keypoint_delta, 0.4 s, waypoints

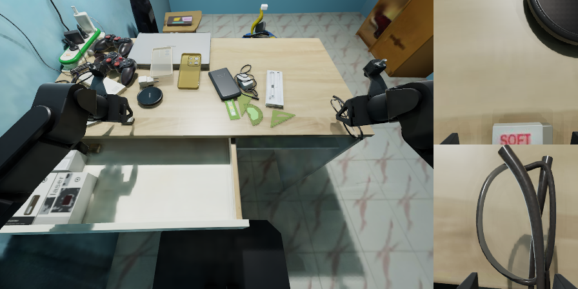R 363 349 295, 1 86 50, 99 -6 10, 39. L -291 380 328, 2 85 52, 100 0 -4, 60. Base. Camera 423, 0 87 50, 100 0 0

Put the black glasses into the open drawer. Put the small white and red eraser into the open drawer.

R499499499518499503481501499 L503528507497502497506502497 B500500500
